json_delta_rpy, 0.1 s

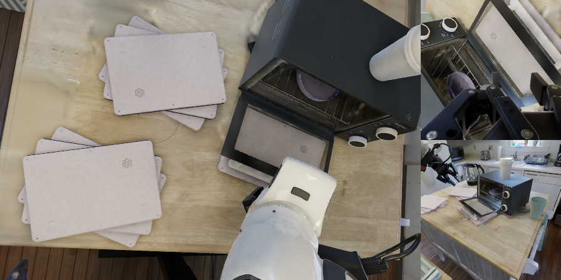R 421 -80 228, 26 -54 -80, -28 75 -60, 41. Camera 454 202 735, 7 -26 -96, -3 -97 26

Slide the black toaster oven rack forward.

{"arm": {"position": {"x": 8.1, "y": -3.7, "z": -10.1}, "rotation": {"roll": -1.8, "pitch": -0.8, "yaw": 1.4}, "grip": 0.48}}
